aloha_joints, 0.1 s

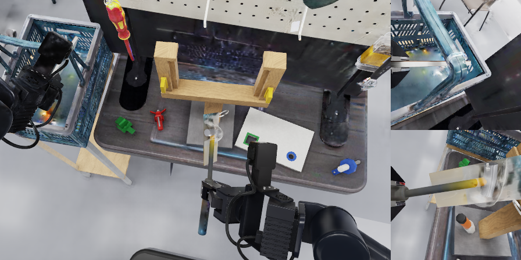R joints -33 -38 67 -113 -104 25 -44, 345 37 161, 32 55 -77, 28 -83 -48, 19. L joints -29 62 -37 -102 60 60 27, 514 444 201, 62 28 -73, -17 -86 -48, 8. Camera 231 46 857, 32 7 -94, 21 -98 0
[-0.506, 1.088, -0.641, -1.778, 1.047, 1.044, 0.480, 0.08, -0.570, -0.671, 1.178, -1.975, -1.807, 0.432, -0.774, 0.18]

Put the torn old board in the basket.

[-0.424, 1.064, -0.578, -1.702, 1.128, 0.937, 0.485, 0.00, -0.570, -0.671, 1.178, -1.975, -1.807, 0.432, -0.774, 0.07]
